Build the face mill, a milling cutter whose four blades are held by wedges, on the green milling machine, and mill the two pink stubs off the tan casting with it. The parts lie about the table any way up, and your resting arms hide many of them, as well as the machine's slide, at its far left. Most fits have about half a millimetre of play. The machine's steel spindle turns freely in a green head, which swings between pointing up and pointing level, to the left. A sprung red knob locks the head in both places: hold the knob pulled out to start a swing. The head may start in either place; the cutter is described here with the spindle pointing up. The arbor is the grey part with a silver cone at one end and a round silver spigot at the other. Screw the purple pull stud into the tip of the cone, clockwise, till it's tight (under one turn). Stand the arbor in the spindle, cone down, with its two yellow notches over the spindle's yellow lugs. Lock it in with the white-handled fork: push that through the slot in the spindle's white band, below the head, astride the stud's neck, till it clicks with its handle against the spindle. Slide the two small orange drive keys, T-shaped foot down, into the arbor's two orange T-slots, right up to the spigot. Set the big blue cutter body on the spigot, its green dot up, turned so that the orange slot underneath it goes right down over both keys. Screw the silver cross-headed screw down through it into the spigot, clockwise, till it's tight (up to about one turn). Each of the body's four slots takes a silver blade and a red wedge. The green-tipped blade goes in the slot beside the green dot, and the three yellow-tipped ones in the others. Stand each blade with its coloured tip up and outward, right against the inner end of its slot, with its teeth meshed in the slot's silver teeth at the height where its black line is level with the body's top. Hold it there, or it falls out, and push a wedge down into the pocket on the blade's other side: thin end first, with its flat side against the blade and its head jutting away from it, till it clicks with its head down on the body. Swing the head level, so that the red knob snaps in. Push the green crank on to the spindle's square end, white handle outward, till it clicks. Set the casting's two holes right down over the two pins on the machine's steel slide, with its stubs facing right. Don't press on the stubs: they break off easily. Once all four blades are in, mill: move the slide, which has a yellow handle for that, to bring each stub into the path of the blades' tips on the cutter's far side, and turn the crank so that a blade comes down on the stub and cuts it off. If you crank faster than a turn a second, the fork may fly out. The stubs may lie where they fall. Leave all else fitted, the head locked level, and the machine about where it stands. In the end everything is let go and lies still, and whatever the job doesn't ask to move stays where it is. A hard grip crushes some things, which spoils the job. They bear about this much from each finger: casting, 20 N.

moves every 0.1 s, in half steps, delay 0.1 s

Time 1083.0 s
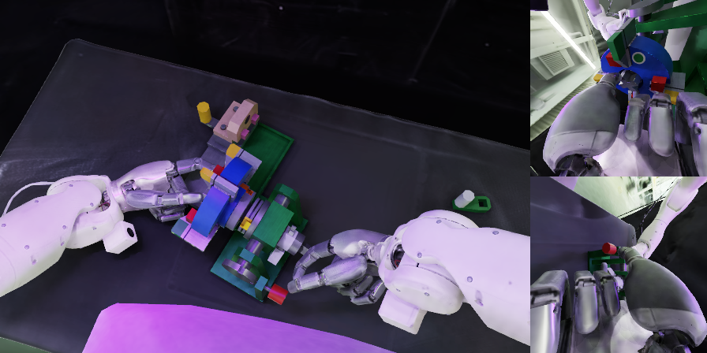C566 R514664280419542459477413455036e595573240 L476666317589478461545553572041e395624254

hold
L500504500
L500504500
L500506498498500498490
L500510498
L500512498496500501490
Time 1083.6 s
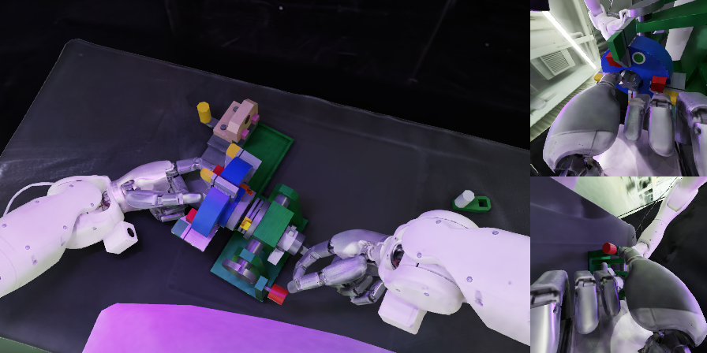C566 R514664280419542459477413455036e595573240 L476666317589476461546553572041e396624254

L500514498
L502516498496500501490e509522486
L500500500500500500490
L500500500500500500490
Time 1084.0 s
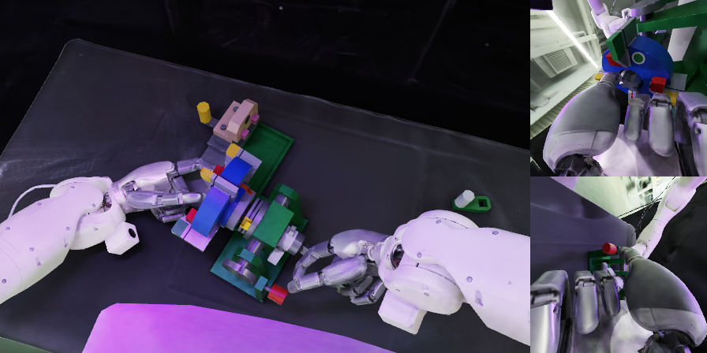C566 R514664280419542459477413455036e595573240 L476666317588474461547553571041e397626253

hold
hold
hold
hold
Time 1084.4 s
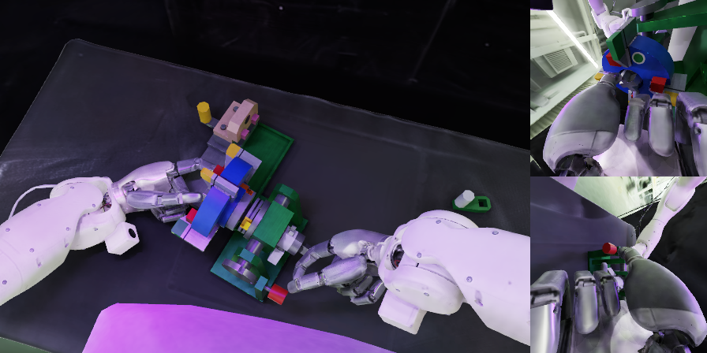C566 R514664280419542459477413455036e595573240 L476666317588474461547552571040e397627253

R509496496
R517492492
R518490490
R514490491
R513492493
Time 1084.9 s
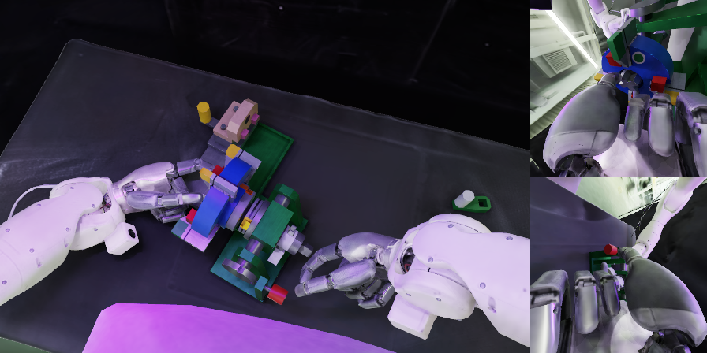C566 R517662278419542459477414455036e597572237 L476667317588474461547553571040e397627253

R513492493
R513494493
R511494493
R509494494
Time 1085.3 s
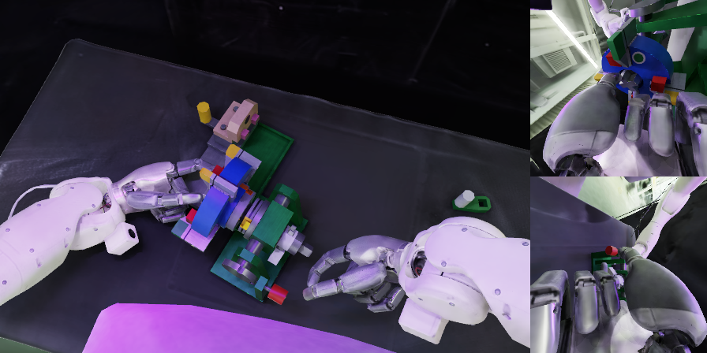C566 R520661277419542459477414455036e599570234 L476667317588474461547553571040e397627253

R509496494
R507498494
R507496496
R507496496
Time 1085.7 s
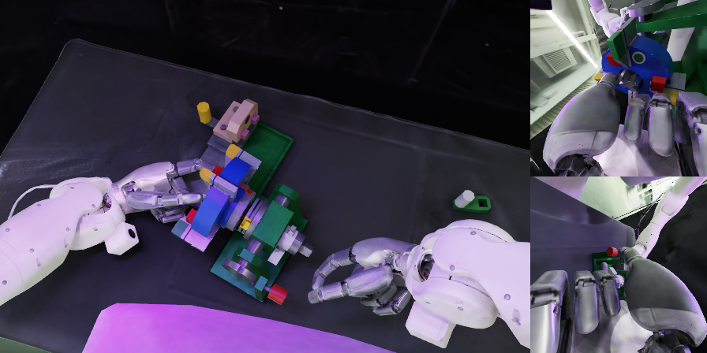C566 R521660276419542459477414455036e600570233 L476667317588474461547553571040e397627253

R505498497
R505498495
R505496495
R507496496
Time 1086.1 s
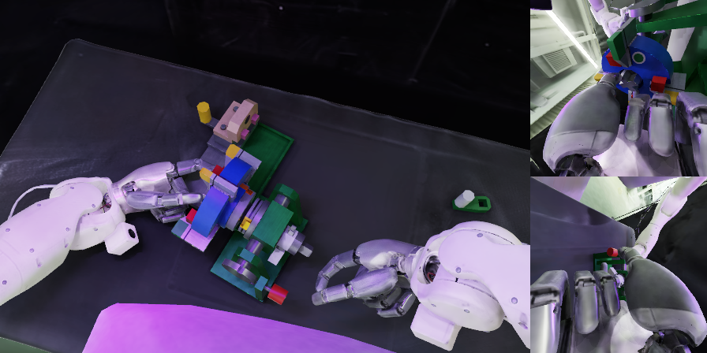C566 R522660275419542459477414455036e601569231 L476667317588474461547553571040e397627253

R507498496
R505498497
R505498497
R505498497
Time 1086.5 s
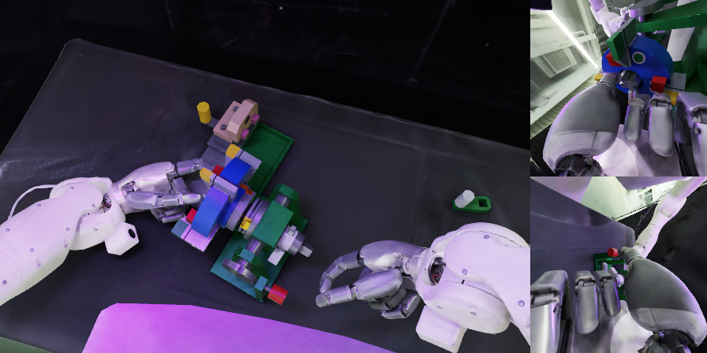C566 R524659275419542459477414455036e601569230 L476667317588474461547553571040e397627253

R505496495
R505496495
R503498497
hold
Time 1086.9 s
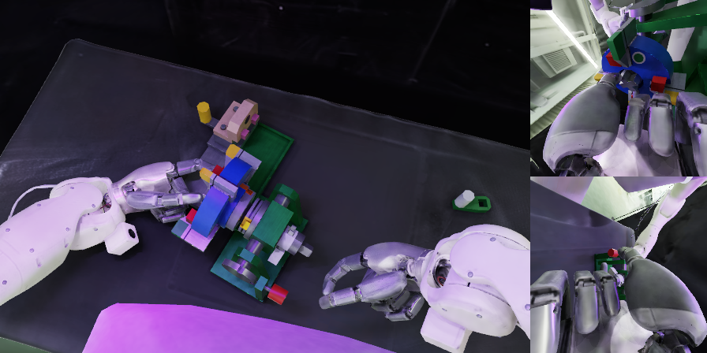C566 R525658274419542459477414455036e602569229 L476667317588474461547553571040e397627253

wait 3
L500502500
L500506500500500502490
L500506500
L500506500503500503490
L500508500e505514487
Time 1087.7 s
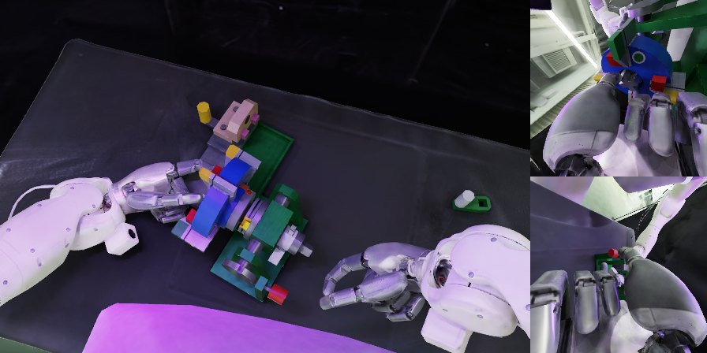C566 R525658274419542459477414455036e602569229 L476667317588475461547553571040e397627252

L500508500503500503490e507518484
L500510500501500504490
L500510500501500506490
L500510500
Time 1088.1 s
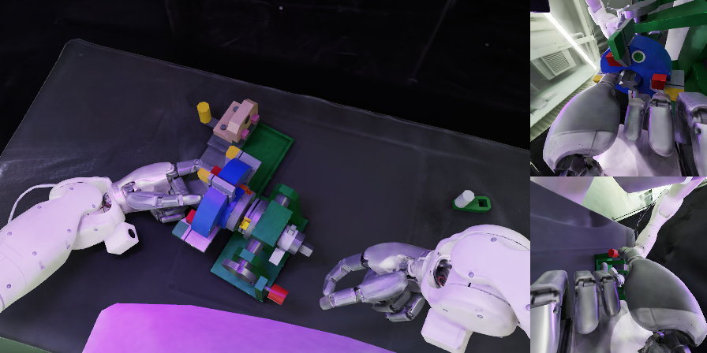C566 R525658274419542459477414455036e602569229 L475668317589477460546552572040e398629251

L500500500500500500490
L500500500
hold
hold
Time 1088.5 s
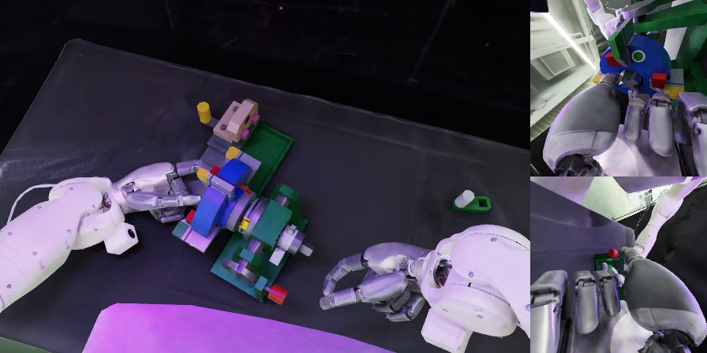C566 R525658274419542459477414455036e602569229 L475669317589477460545553572040e398629251

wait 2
L500502500
L500506500500504502490
L500506500
L500506498500504500490
